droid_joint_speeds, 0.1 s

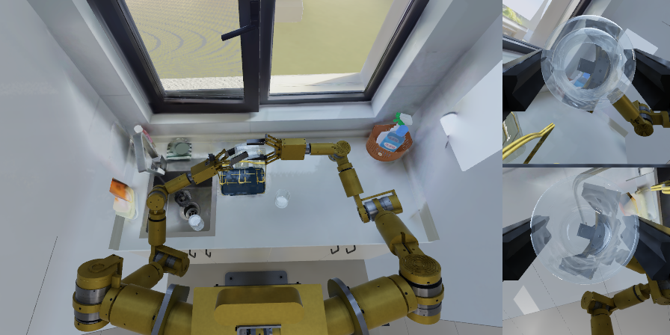R joints -47 71 79 -62 107 74 32, 533 16 304, 2 100 -1, -31 0 -95, 66. L joints 54 99 -91 -97 -59 58 9, 528 33 310, 39 -91 16, -78 -24 58, 66. Camera 8 2 1189, 45 1 -89, -3 -100 -2

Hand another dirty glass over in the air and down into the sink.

[0.01, 0.00, 0.00, 0.00, 0.00, 0.00, 0.02, 0.03, -0.01, 0.01, -0.02, 0.00, 0.01, 0.04, -0.01, 0.72]
